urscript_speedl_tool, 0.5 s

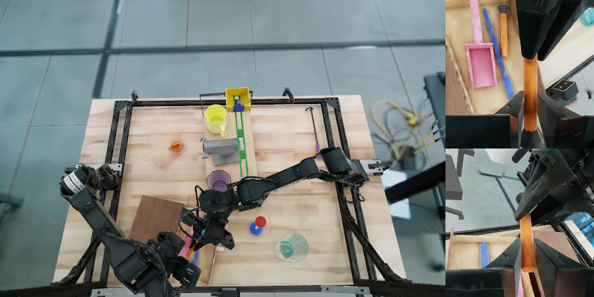R -102 863 59, -60 42 -68, -79 -46 41, 12. L -130 869 15, 40 91 12, 83 -31 -47, 12. Camera 1036, -2 92 40, 100 2 0

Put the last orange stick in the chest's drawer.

speedl(in_tool([0.001, 0.001, 0.000, 0.00, 0.00, 0.00]), a=5) # right
rq_move(164) # right
speedl(in_tool([0.000, 0.000, -0.001, 0.00, 0.00, 0.00]), a=5) # left
rq_move(255) # left
